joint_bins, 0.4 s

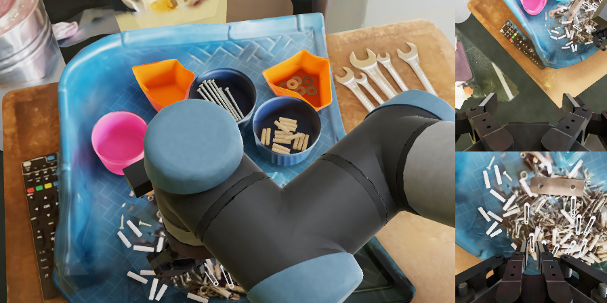R joints -150 -86 129 -133 -90 10, 294 45 76, 0 0 -100, 35 -94 0, 13. L joints -204 -116 115 -90 -90 17, 335 277 305, 0 0 -100, -66 -75 0, 85. Camera 84 58 742, 46 -9 -88, -19 -98 0

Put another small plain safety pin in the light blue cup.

128 139 133 112 128 129 39 128 128 128 128 128 128 255
